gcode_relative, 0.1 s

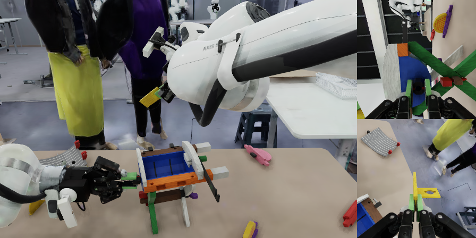R 573 41 324, 57 57 -59, 82 -38 43, 6. L 448 113 132, 2 -100 0, 0 0 -100, 22. Camera -90 -28 567, 90 3 -44, 3 -100 -2

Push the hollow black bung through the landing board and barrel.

T1 G91 G1 X0.0 Y0.0 Z0.0 A0.0 B0.0 C0.0 S0.3
T2 G91 G1 X-1.1 Y2.3 Z0.1 A-0.1 B0.0 C1.2 S0.0
